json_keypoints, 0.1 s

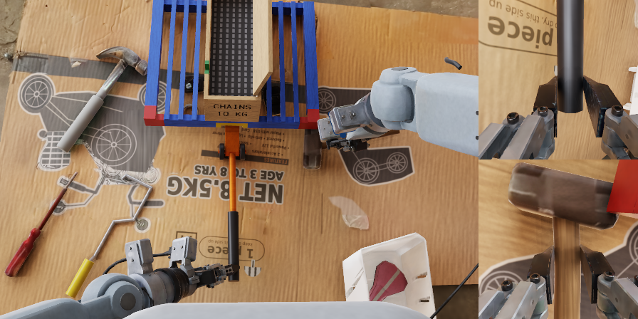R 446 -196 39, 5 19 -98, 97 22 9, 24. L 180 26 60, 22 -63 -75, 9 -75 66, 22. Camera 107 12 1219, 25 0 -97, -1 -100 0
{"right": {"points": [440.5, -219.6, 157.0, 424.7, -200.9, 37.5, 467.4, -191.4, 41.4]}, "left": {"points": [154.2, 101.9, 149.3, 182.2, 10.6, 73.7, 178.6, 42.2, 46.0]}}

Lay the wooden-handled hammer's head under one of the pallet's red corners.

{"right": {"points": [453.1, -218.3, 157.8, 449.4, -196.9, 39.4, 468.9, -192.5, 41.3]}, "left": {"points": [146.8, 112.4, 139.6, 172.2, 31.3, 54.3, 170.4, 46.7, 41.5]}}
